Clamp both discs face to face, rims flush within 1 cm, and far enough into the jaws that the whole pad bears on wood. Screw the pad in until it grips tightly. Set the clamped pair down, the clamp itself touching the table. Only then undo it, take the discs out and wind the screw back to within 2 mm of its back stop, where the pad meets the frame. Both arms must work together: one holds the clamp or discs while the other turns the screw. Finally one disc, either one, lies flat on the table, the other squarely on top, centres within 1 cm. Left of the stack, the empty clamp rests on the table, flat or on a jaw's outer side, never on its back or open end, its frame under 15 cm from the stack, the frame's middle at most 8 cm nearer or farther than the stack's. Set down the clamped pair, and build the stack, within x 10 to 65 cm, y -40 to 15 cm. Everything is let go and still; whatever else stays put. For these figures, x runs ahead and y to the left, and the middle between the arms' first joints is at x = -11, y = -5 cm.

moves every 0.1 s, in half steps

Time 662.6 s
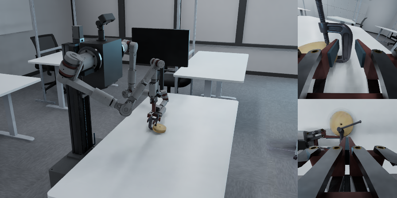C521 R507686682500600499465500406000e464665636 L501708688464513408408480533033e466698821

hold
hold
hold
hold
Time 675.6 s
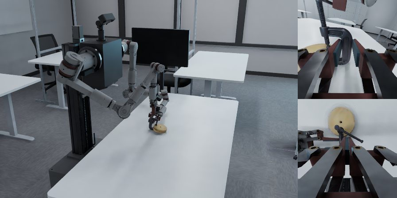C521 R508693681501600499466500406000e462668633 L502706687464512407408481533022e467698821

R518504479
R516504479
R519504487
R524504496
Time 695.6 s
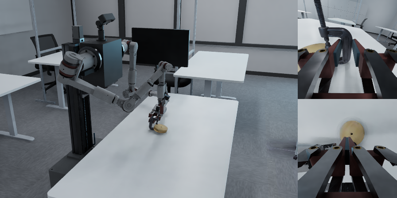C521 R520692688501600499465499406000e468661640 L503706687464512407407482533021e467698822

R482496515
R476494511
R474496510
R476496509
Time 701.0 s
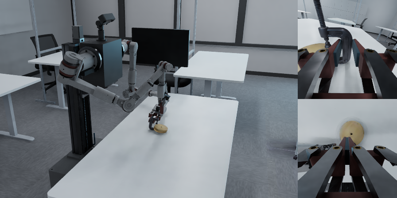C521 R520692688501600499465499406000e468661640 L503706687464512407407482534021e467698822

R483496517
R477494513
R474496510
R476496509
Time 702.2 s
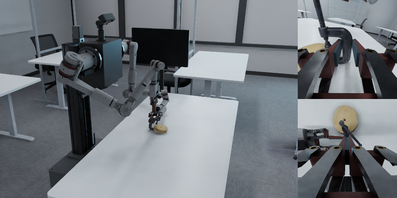C521 R507690685501600499465499406000e463667638 L502706687464512407408481533021e467698822

R502502476e501498474
R510504475e505496473
R511504472
R511504477
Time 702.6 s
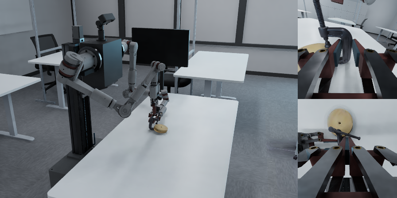C521 R509690680501600499465500406000e463666633 L502706687464512407408481533021e467698822

R515504484
R524504489
R526504490
R522504490
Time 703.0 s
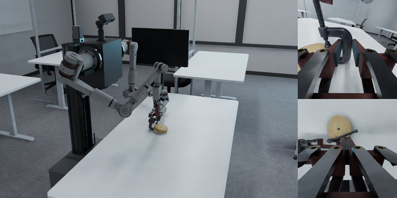C521 R513691677500600499466500406000e465665631 L502706687464512407408481533021e467698822

R521504499
R524504508
R526504512
R521502511
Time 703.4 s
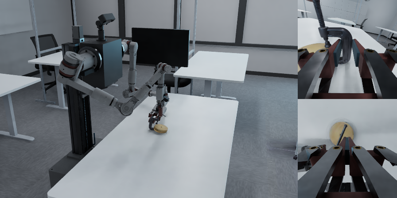C521 R519692678500600499465500406000e466663632 L503706687464512407408481533021e467698822

R515500518
R511500524
R510500526
R509500524e504494528
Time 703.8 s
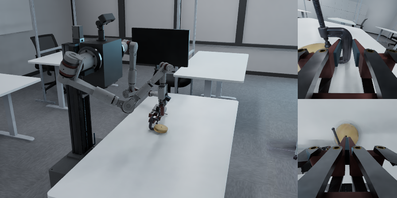C521 R522692682501600499465499406000e468661635 L503706687464512407408481533021e467698822

R498498524e499498528
R491496527
R489496528
R490496525
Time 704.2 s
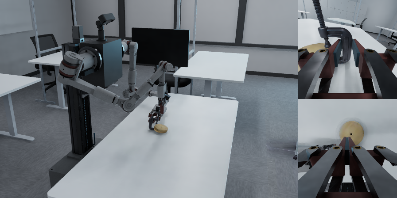C521 R521691687501600499465499406000e468661640 L502707687464512408408482534021e467698822

R483496517
R477494513
R474494511
R476496511
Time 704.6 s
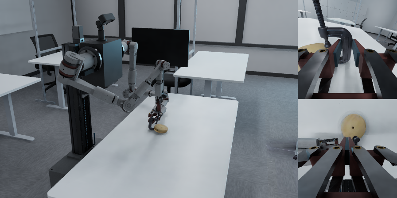C521 R516690690501600499465500406000e467662642 L502707687464512408408481534021e467698822

R477496500
R476496492
R477498489
R477498489
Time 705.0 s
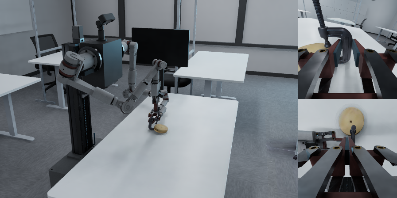C521 R510689690501600499466499406000e465664641 L502707687464512408408481534021e467698822

R483498483
R489500476
R490500474
R491500476
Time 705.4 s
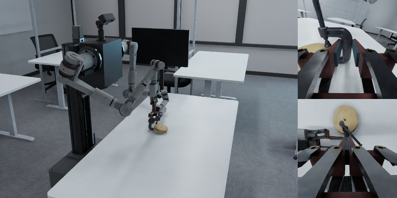C521 R508689685501600499465499406000e464666638 L502707687464512408408481534021e467698822

R500502477
R508504476
R510504475
R511504477
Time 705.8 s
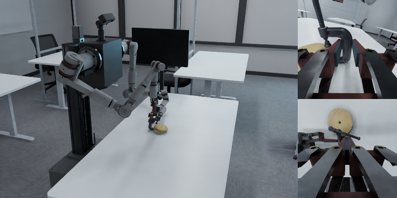C521 R509690680501600499465499406000e463667634 L502707687464512408408481533021e467698822

R517504483
R523506487
R523506487
R522504490
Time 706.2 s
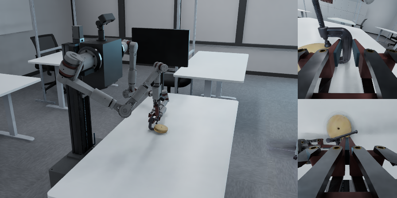C521 R513691677500600499466500406000e464666632 L502707687464512407408480533021e467698822

R523502500
R524502508
R523504511
R522504509
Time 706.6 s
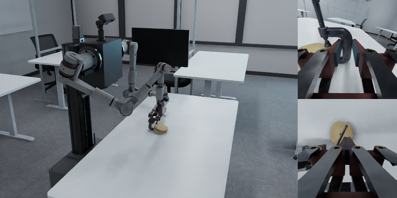C521 R519692678500600500465500406000e466663633 L502707687464512407408480533021e467698822

R516502515
R511500524
R510498526
R509498524
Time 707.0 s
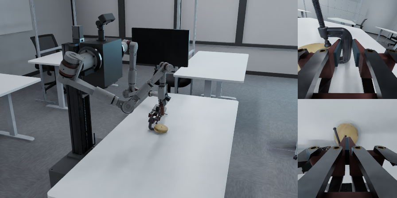C521 R521692682500600499465499406000e468661636 L502707687464512407408480533021e467698822

R501498525
R492496526
R491496527
R490498525
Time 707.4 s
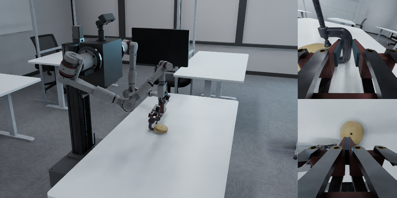C521 R521691687501600499465500406000e468661640 L502707687464512408408481534021e467698822

R483496519
R477494513
R474496511
R476496511
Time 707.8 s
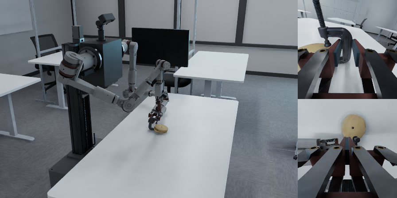C521 R516690690501600499465499406000e467662642 L502707687464512408408481534021e467698822

R477496502
R476496492
R475496490
R478498491
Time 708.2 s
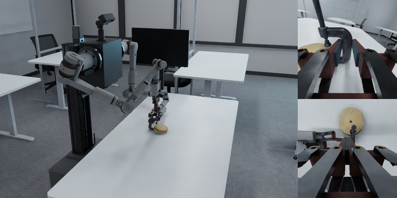C521 R511689690501600499466499406000e465664641 L502707687464512408408481534021e467698822

R484500485
R487500477
R489500474
R491500476
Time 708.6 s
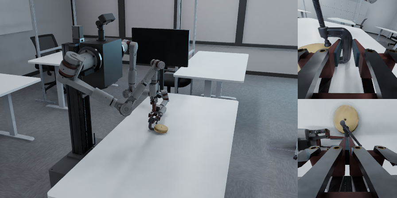C521 R508689685501600499465499406000e464666638 L502707687464512408408481534021e467698822

R500502477
R508504474
R509504473
R508502476
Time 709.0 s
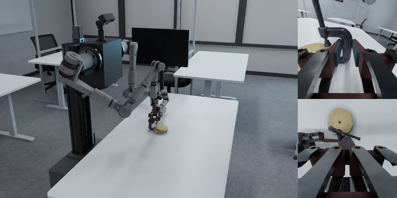C521 R509690680500600499465499406000e463667634 L502707687464512408408481533021e467698822

R515504482
R523506487
R526504489
R522504490
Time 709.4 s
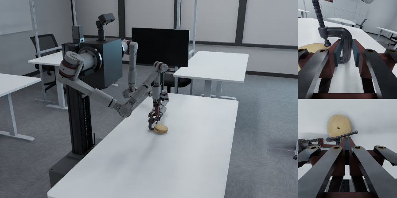C521 R513690677500600499466500406000e464665632 L502707687464512407408480533021e467698822

R523504498
R524504506
R525504510
R522502509
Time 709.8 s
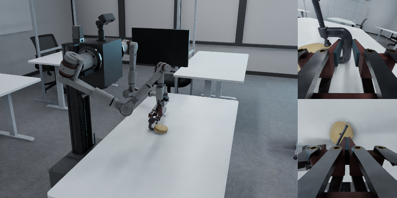C521 R519691678500600500465500406000e466663633 L502707687464512407408480533021e467698822

R516500515
R513500523
R511500526
R509500524
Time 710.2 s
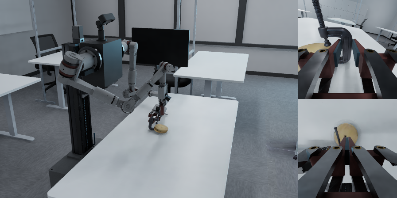C521 R521691681500600499465499406000e468661635 L502707687464512407408480533021e467698822

R501498525
R492496526
R491496527
R492496524
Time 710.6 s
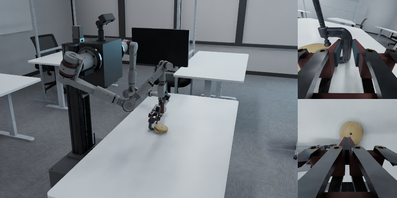C521 R521690687501600499465500406000e468660640 L502707687464512408408481534021e467698822

R483496519
R476496515
R475496513
R478496510
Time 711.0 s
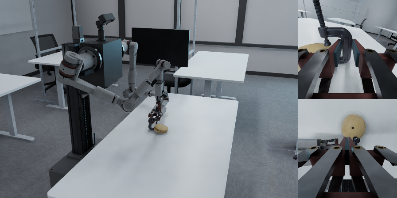C521 R516690690501600499465500406000e467662642 L502707687464512408408481534021e467698822

R477496502
R475496494
R476496492
R478498491
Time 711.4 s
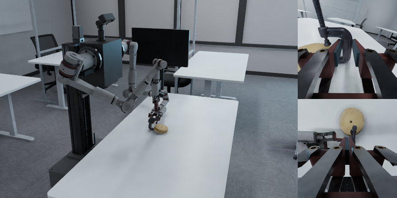C521 R512689690501600499466499406000e466663642 L502707687464512408408481534021e467698822

R482500485
R487500477
R489500474
R489500476
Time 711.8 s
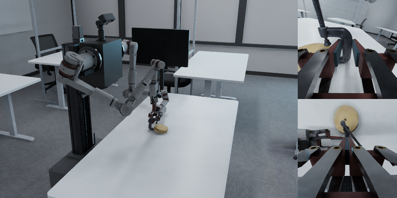C521 R508689686501600499465499406000e464666639 L502707687464512408408481534021e467698822

R498502477
R508502474
R509502473
R508502476
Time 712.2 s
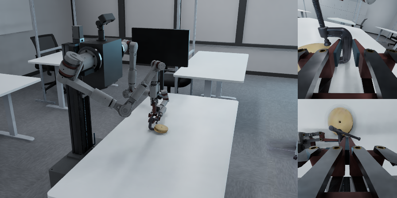C521 R509689680500600499465499406000e464666635 L502707687464512408408481533021e467698822

R515504482
R522506485
R523506487
R521504488
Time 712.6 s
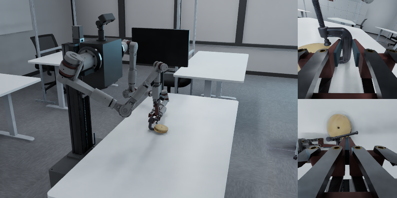C521 R513690677500600499466500406000e465665632 L502707687464512407408480533021e467698822

R523504498
R525504506
R524504508
R522502509
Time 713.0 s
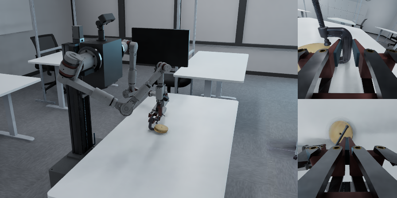C521 R518691677500600500465500406000e466663633 L502707687464512407408480533021e467698822

R516500515
R513500523
R511500526
R511500524
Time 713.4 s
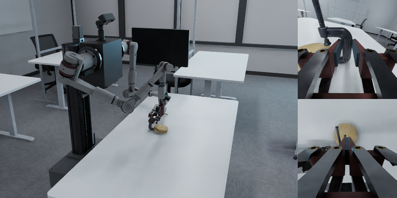C521 R521691681500600499465499406000e468661636 L502707687464512407408480533021e467698822

R503498525
R495496527
R493496528
R492496524
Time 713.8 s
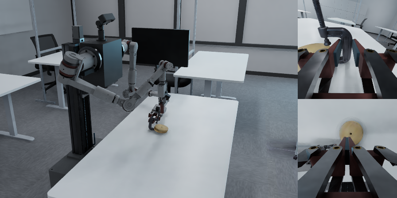C521 R521690687501600499465500406000e468660639 L502707687464512408408481534021e467698822

R495498515
R490498508
R484498508
R484498510
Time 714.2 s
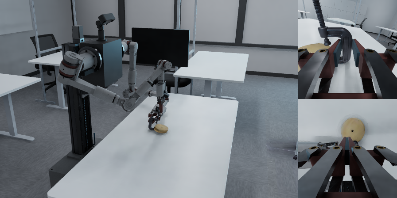C521 R519690689501600499465500406000e468661641 L502707687464512408408482534021e467698822

R486496509
R486498507
R488498507
R491498505
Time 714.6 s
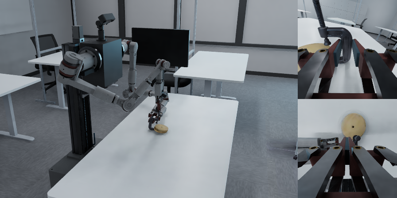C521 R516689691501600499465500406000e467661642 L502707687464512408408481534021e467698822

R492498501
R490500497
R490500497
R492498496
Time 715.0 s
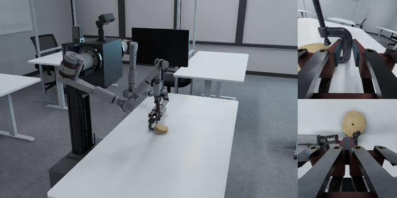C521 R514689691501600499465500406000e467662642 L502707687464512408408481534021e467698822

R493498498
R493500498
R493500498
R495500498
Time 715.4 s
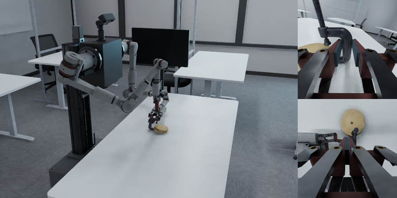C521 R513689690501600499465500406000e466663642 L502707687464512408408481534021e467698822

R496500499
R496500499
R495500498
R495500498
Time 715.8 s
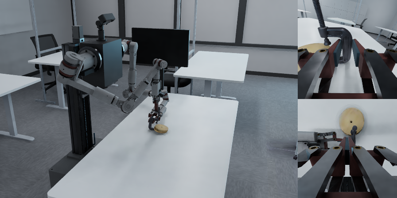C521 R512689690501600499466499406000e466663642 L502707687464512408408481534021e467698822

R496498499
R496498499
R497500499
R496500499e503496490
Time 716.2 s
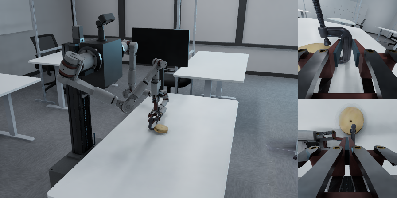C521 R511688690501600499466499406000e466664642 L502707687464512408408481534021e467698822

R495500498e503496490
R497500497
hold
hold
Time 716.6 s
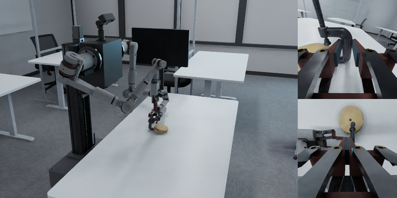C521 R510688690501600500466500406000e466663640 L502707687464512408408481534021e467698822

hold
hold
R496500489
R494500477
R494500472
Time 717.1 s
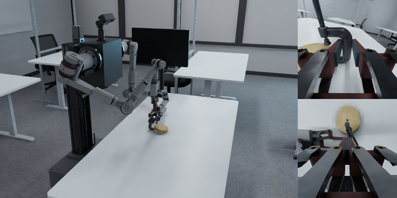C521 R509688687501600499465499406000e465664638 L502707687464512408408481534021e467698822

R501502472
R506504475
R508504474
R508504476
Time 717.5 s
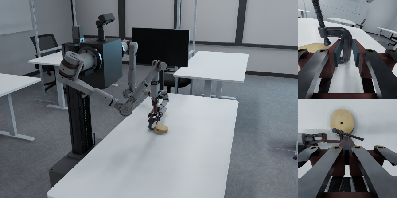C521 R510689681500600499465499406000e465665634 L502707687464512408408481533021e467698822

R515504482
R522504485
R525504487
R521504488
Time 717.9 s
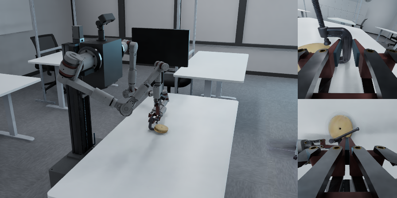C521 R514690678500600499466499406000e466664632 L502707687464512407408480533021e467698822

R522504496
R525504506
R526502508
R524502508
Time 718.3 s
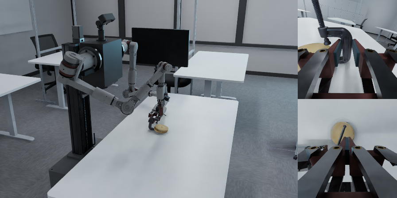C521 R520691678500600499465500406000e468661632 L502707687464512407408480533021e467698822

R518502515
R513500523
R511500526e505494532
R511500524e503494531
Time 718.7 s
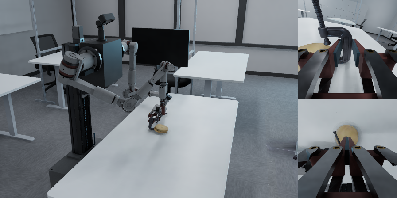C521 R523691682501600499465499406000e469660636 L502707687464512407408480533021e467698822

R501498527
R495496527
R493496528
R492498526
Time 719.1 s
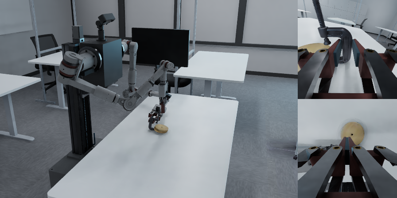C521 R523690688501600499465500406000e469659641 L502707687464512408408481533021e467698822

R485496518
R478494515
R476494515
R477496513
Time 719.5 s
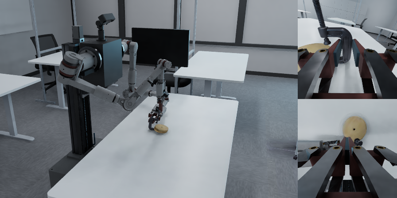C521 R518689691501600499465499406000e468660643 L502707687464512408408481534021e467698822

R478496504
R475496496
R474496492
R476496492
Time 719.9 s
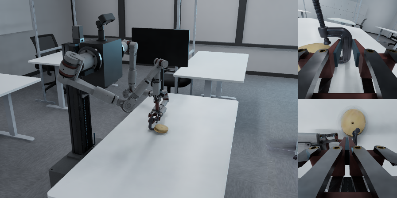C521 R513688691501600499465499406000e466663643 L502707687464512408408481534021e467698822

R482498485
R487500477
R489500474
R490500478
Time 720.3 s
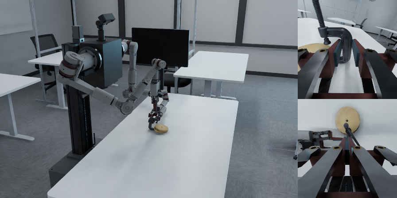C521 R510688686501600499465499406000e465665639 L502707687464512408408481534021e467698822

R498502477
R506502475
R507502472
R508504476
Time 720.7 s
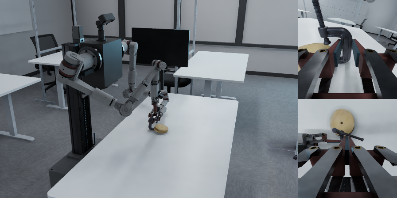C521 R510689681500600499465499406000e465665636 L502707687464512407408481533021e467698822

R515504482
R522504485
R523506487
R521504488
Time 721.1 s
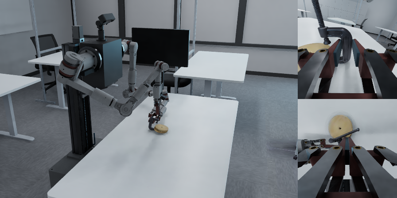C521 R514689678500600499466500406000e465664633 L502707687464512407408480533021e467698822

R522504496
R525504506
R527504509
R522502509
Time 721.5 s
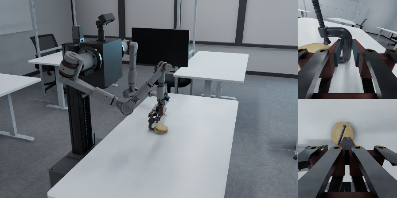C521 R520690678500600499465500406000e467662634 L502707687464512407408480533021e467698822

R516500515
R515500522
R513500525
R511500524
